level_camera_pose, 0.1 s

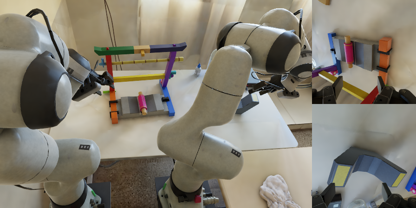R 557 765 800, -44 86 26, -88 -36 -31, 83. L -173 705 711, 44 83 35, -84 51 -16, 66. Camera 922, 5 74 67, 100 -7 0
R639691450456586526412464469083 L457676428544583535416551484066

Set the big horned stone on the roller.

R640692450456586526412464469083
